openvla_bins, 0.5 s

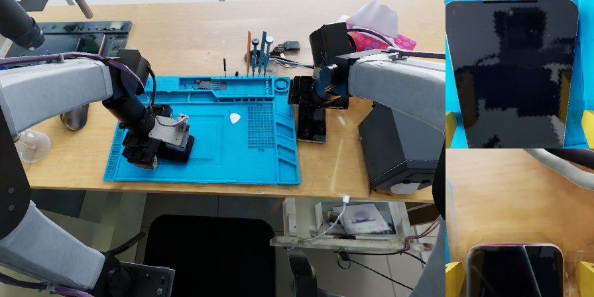R 234 -131 632, 13 -4 99, 99 11 -13, 81. L -154 -11 604, 20 44 87, -23 89 -40, 93. Camera 552, -7 -41 -91

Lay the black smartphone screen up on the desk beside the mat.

128 128 128 128 128 127 108 128 128 127 127 129 129 139
